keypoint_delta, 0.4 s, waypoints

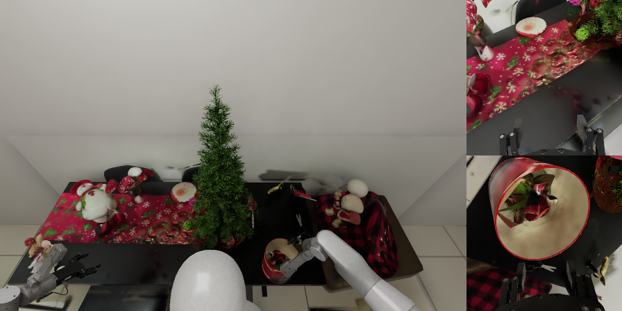R 271 1004 408, -15 93 33, -67 -34 66, 54. L -558 947 335, 43 57 70, 85 1 -52, 71. Camera 1238, 0 72 69, 100 0 0

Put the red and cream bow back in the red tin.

R501497498506500499500498506
